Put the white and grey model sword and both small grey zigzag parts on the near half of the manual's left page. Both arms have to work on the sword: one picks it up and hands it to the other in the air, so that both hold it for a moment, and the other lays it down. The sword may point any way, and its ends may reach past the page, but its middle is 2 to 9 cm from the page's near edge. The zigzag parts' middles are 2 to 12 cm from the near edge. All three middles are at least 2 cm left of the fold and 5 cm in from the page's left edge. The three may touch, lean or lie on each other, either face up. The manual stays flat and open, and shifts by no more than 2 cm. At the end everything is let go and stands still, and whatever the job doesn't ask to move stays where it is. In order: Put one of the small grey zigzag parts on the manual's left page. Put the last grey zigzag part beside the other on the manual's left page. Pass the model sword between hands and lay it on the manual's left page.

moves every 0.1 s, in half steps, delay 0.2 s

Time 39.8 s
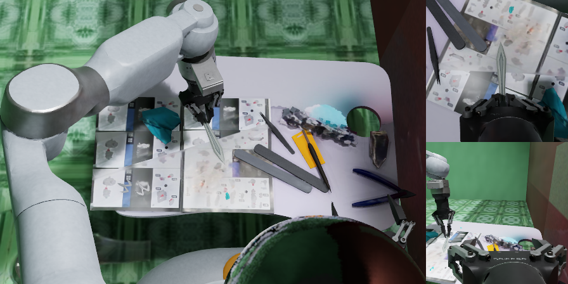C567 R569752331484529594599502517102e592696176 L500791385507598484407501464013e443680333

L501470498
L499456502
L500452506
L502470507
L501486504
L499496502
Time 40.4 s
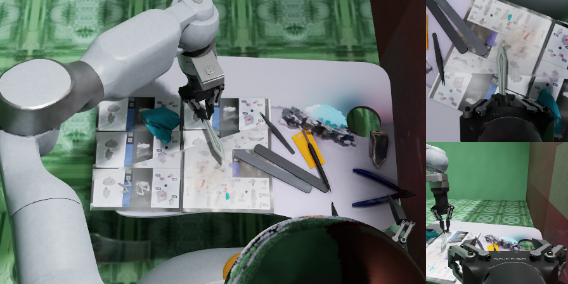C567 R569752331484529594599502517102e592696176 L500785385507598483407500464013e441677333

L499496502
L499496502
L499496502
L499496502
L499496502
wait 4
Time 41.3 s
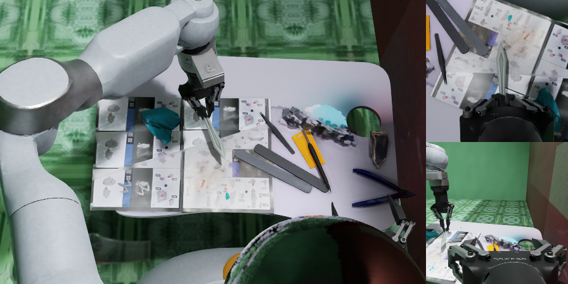C567 R569752331484529594599502517102e592696177 L500784385507598483407501464013e440676333

R479506507499496502460 L491482494500496500490
R460514516499490504460 L485466486500490500490
R433522527498484506460e557548540 L472462474501480498490
R416528533500480508462e566560555 L465470460501474498490
R395528536500472508474 L451486445500466500490
R388530538498470508486 L447496436500458500490e416478450
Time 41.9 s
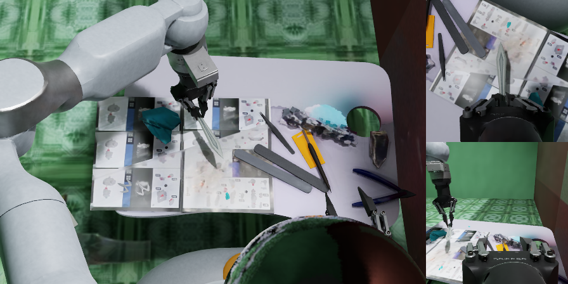C567 R560755334476530592597505524054e596702182 L495778381509598485412501453013e432673330

R386524539500470506500 L442502430498456499490e414482442
R386522538501470504500 L438502429500456500490
R385522533499468502500 L445504435500460500490
R383518533500466500500e514570593 L453504437498464499490
R383518528499464496500e512566601 L466506449499472498490
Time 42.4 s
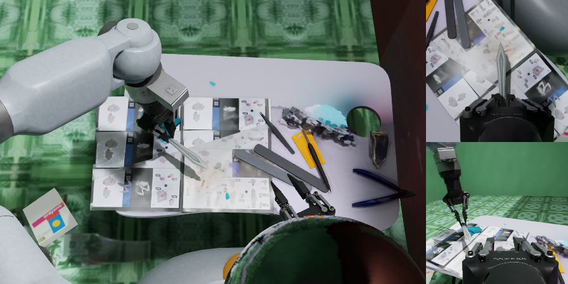C567 R532763342451530582587511548035e602721199 L479777367514599490438501422013e411669316

R382520524500462494500 L472506459498478499490
R384524522501458490500 L486504475498488499490
R385530521500456485500 L499504489
R404532524501460482500 L501504496
R420532522499462479500 L501504498
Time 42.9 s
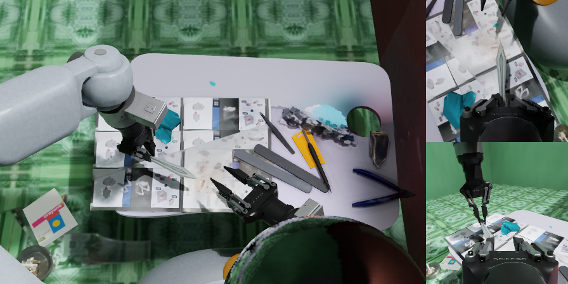C567 R502770346428535560566508575035e604736223 L472777358516598493455501411013e401669305

R445530518499470481500
R462520519502478484500
R481512509500488492500
R493502504
hold
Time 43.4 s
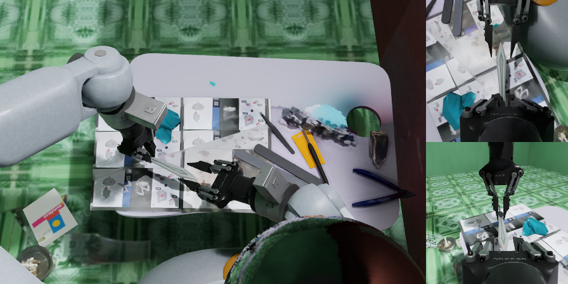C567 R487777349421547539545500589035e603742248 L472777358517598492455501411013e401669305

hold
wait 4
R491504504
R484506506
R479506509
R480508511
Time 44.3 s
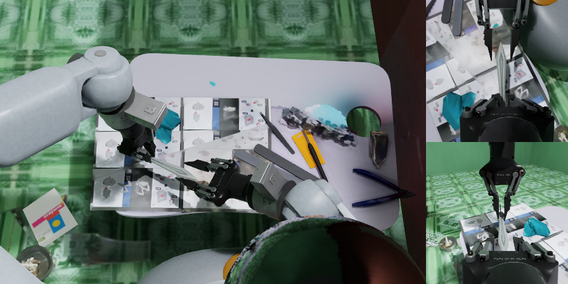C567 R486778350421548538543500590035e602743251 L472777358517598492455501411013e401669305

R480508511
R481508509
R488504507502502499473
R495502503502502499473e506498508
R500500500500500500482e510498509
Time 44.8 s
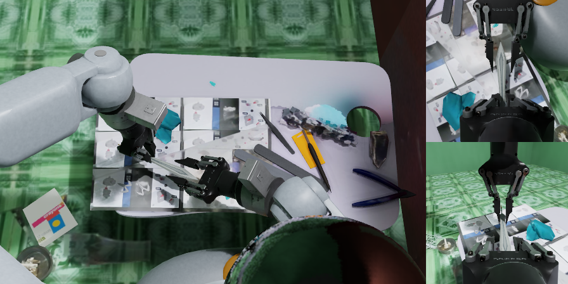C567 R481780352421548538544500590030e598744253 L472777358517598492455501411013e401669305

R501500498500498500490
R498498499500500500490
R498498499500500500490
hold
hold
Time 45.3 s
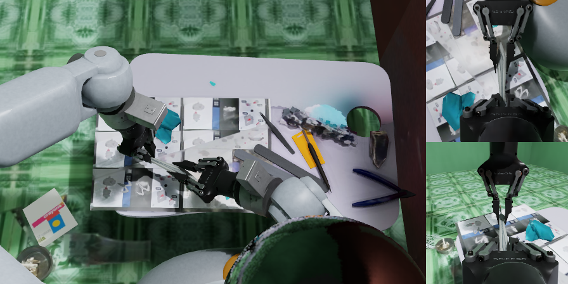C567 R481780352421548539544499590018e599744254 L472777358517598492455501411013e401669305

hold
hold
L500498500500500500522
L500498500500500500522
L500500500500500500519
L500500500500500500506
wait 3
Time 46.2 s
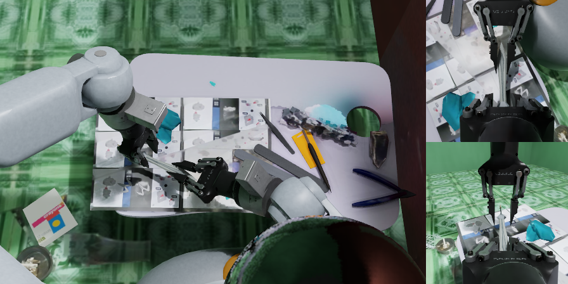C567 R481780352421548539544499590018e599744254 L472777358517598492455501411035e401669305

hold
L496482501
L491466502
R502516492 L479446507
R502530486 L471438507
R502550476 L449438511
R502556471e511496489 L431442508
R502550478e512496495 L427450509
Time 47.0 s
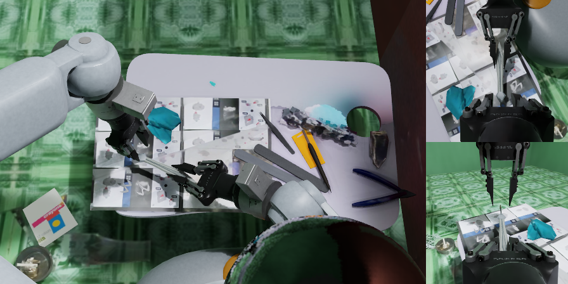C567 R481782351421547539544499590018e599744253 L467767358516598492454500411035e398665301

R504538485 L435456509
R502528492 L448466507
R503528495 L457472507
R503520497500500500516 L478484504
R501512498500500500516 L493494504
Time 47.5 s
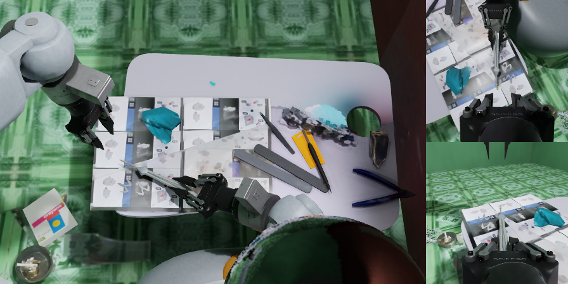C567 R481791348421547539544499590018e600744252 L451756359516598492454500411035e393661292

R501506498498500499513
R501504498
hold
hold
hold
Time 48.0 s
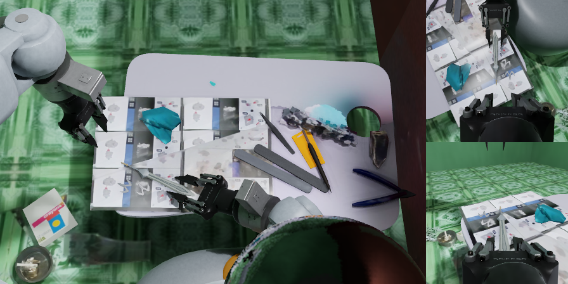C567 R481793347421548539544500590033e600744252 L450755360517598492455501411035e392660291

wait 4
R500484500
R500466500
R506442510
R512430518
R514436525
R510446523
R507472514
